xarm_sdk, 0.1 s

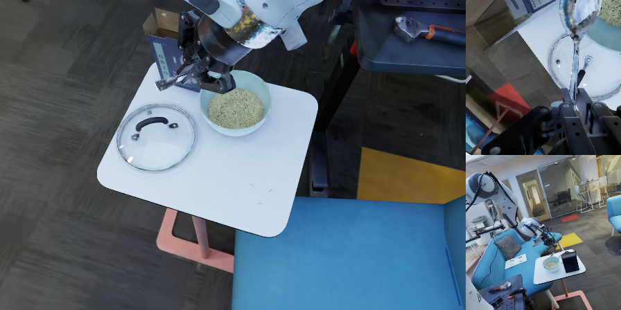R 529 387 180, 54 -16 -82, -53 70 -48, 10. Camera 429 732 573, 3 -45 -89, -100 -7 1
arm.set_servo_cartesian([528.6, 386.9, 180.0, -149.6, 17.1, -133.1])
arm.set_gripper_position(100)

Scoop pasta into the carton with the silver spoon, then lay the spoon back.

arm.set_servo_cartesian([535.2, 367.8, 179.3, -148.6, 26.2, -144.1])
arm.set_gripper_position(4)
